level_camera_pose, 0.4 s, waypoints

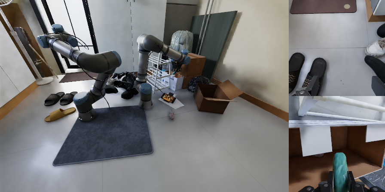R 401 487 1344, -12 88 46, -51 -46 73, 25. L -693 275 1063, -17 87 46, 95 3 30, 88. Camera 700, 0 54 84, 100 0 0
R600622586488588546449454573025 L327569516483587546595503530088

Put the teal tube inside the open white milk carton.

R601653583476591534450459576000
